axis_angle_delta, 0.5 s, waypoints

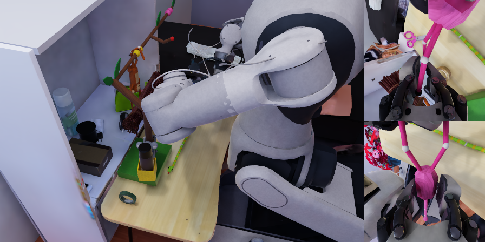R 241 -167 150, 11 61 -78, 24 -78 -58, 38. L 341 -150 144, 9 -71 -70, -43 60 -67, 8. Camera 53 802 957, 22 -69 -69, -95 -30 0

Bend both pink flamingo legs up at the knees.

right position: -0.1 -0.2 0.0; rotation: 0.93 0.34 0.16 0.6; gripper: 0.0
left position: -1.2 0.6 -1.0; rotation: -0.21 0.65 0.73 22.5; gripper: 0.0
